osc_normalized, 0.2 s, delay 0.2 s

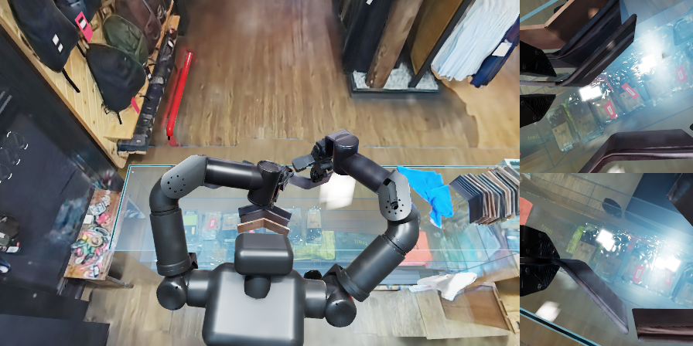R 498 -204 87, 0 1 -100, 89 46 1, 5. L 365 -29 104, -2 -4 -100, 92 -38 0, 21. Camera -107 -5 1174, 49 3 -87, 9 -100 2

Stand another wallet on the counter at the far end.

[0.001, 0.000, -0.011, 0.000, 0.000, 0.000, 0.45, -0.007, -0.001, -0.038, -0.003, 0.006, 0.000, 0.61]
